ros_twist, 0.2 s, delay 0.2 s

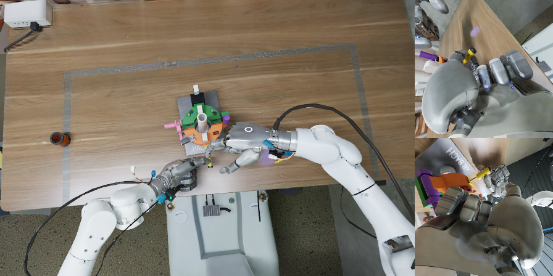R 393 -2 143, -39 62 -68, -80 -59 -7, 45, tips -59 -133 237, -57 -187 236, -27 -142 136, -6 -143 132, 16 -145 128. L 404 18 73, 10 -99 -1, 2 1 -100, 12, tips -44 158 223, -44 179 224, -21 153 128, -1 156 123, 20 157 118. Camera 347 29 888, 16 -2 -99, -11 -99 0

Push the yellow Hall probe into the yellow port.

right_twist: {linear: {x: 0.000, y: 0.000, z: 0.000}, angular: {x: 0.00, y: 0.00, z: 0.00}}
right_gripper: {position: 0.048}
right_thumb: {thumb_x: 0.000, thumb_y: 0.000, thumb_z: 0.000}
right_index: {index_x: 0.000, index_y: 0.000, index_z: 0.000}
right_middle: {middle_x: 0.000, middle_y: 0.000, middle_z: 0.000}
right_ring: {ring_x: 0.000, ring_y: 0.000, ring_z: 0.000}
right_little: {little_x: 0.000, little_y: 0.000, little_z: 0.000}
left_twist: {linear: {x: 0.022, y: 0.005, z: -0.001}, angular: {x: 0.00, y: 0.00, z: 0.00}}
left_gripper: {position: 0.000}
left_thumb: {thumb_x: 0.000, thumb_y: 0.000, thumb_z: 0.000}
left_index: {index_x: 0.000, index_y: 0.000, index_z: 0.000}
left_middle: {middle_x: 0.000, middle_y: 0.000, middle_z: 0.000}
left_ring: {ring_x: 0.000, ring_y: 0.000, ring_z: 0.000}
left_little: {little_x: 0.000, little_y: 0.000, little_z: 0.000}
